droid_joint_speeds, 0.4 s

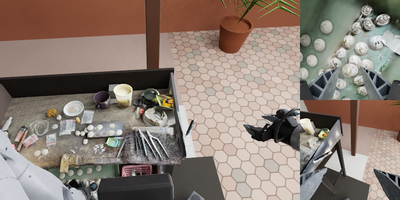R joints 12 35 -12 -119 67 34 31, 351 -404 200, 76 30 -58, 36 -93 -2, 82. L joints 174 50 -99 -125 -82 1 52, 262 238 -121, 47 0 -88, -72 -58 -38, 38. Camera -37 -15 822, 64 -4 -77, -7 -100 -1

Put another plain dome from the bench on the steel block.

[0.00, 0.00, 0.00, 0.00, 0.00, 0.00, 0.00, 0.01, -0.65, -0.10, 0.33, -0.43, -0.06, 0.18, -0.23, 0.54]
